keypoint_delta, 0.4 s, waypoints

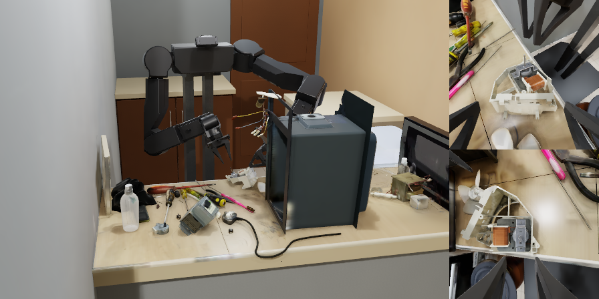R 7 724 1863, 40 80 -44, -91 35 -20, 32. L 122 708 1807, -71 67 21, 31 3 95, 99. Camera 816, 0 34 94, 100 0 0

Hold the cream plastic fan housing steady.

R497495500507496500499501498 L503498500502502503501504494
